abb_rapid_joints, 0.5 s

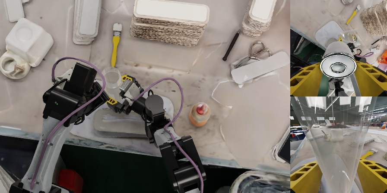R joints 34 131 67 58 -36 -5, 409 168 94, 34 94 -9, 94 -34 2, 68. L joints -6 87 108 -93 1 -58, 286 194 293, 31 -4 -95, 74 -61 27, 66. Camera -16 -40 1476, 29 7 -95, 26 -96 1
T_ROB_R: MoveAbsJ [34.4,131.3,67.1,57.8,-35.6,-5.1], vmax, fine, tool0;
T_ROB_R: g_MoveTo 67.8;
T_ROB_L: MoveAbsJ [-6.5,87.1,108.1,-92.7,0.5,-58.3], vmax, fine, tool0;
T_ROB_L: g_MoveTo 66.2;

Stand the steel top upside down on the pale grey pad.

T_ROB_R: MoveAbsJ [34.2,132.1,67.6,55.7,-35.6,-3.2], vmax, fine, tool0;
T_ROB_R: g_MoveTo 94.1;
T_ROB_L: MoveAbsJ [-6.4,85.7,107.4,-92.4,0.8,-58.1], vmax, fine, tool0;
T_ROB_L: g_MoveTo 24.7;
